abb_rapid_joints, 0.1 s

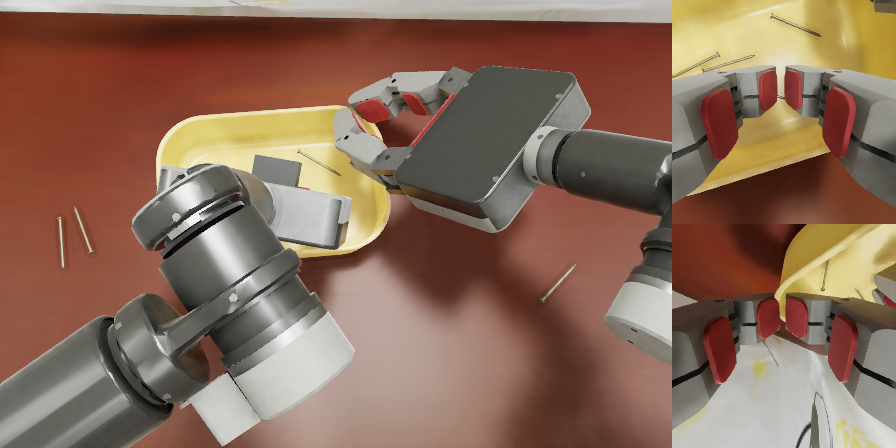R joints -45 114 -144 43 18 -45 7, 633 53 58, 47 52 -71, -74 67 0, 9. L joints -137 -109 146 -61 -19 87 -45, 543 123 22, 29 -11 -95, -27 -96 3, 17. Camera 313 112 769, 27 -5 -96, -6 -100 3
T_ROB_R: MoveAbsJ [-44.7,114.3,-144.3,43.4,17.6,-44.6,7.3], vmax, fine, tool0;
T_ROB_R: g_MoveTo 9.4;
T_ROB_L: MoveAbsJ [-137.3,-109.0,146.2,-60.9,-18.8,87.5,-45.3], vmax, fine, tool0;
T_ROB_L: g_MoveTo 16.6;

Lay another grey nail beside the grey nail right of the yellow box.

T_ROB_R: g_MoveTo 9.3;
T_ROB_L: MoveAbsJ [-137.1,-108.3,145.9,-61.6,-19.6,87.0,-43.6], vmax, fine, tool0;
